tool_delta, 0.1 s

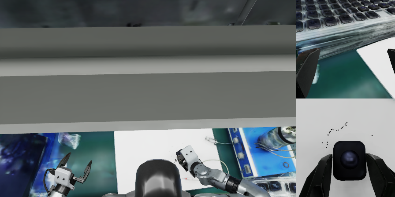R 174 1006 152, -35 76 55, 86 2 52, 40. L -241 856 114, 34 25 91, 94 -1 -34, 82. Camera 1050, 2 92 39, 100 -2 0

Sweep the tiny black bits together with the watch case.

R503503501499501500495 L500500500500500500501
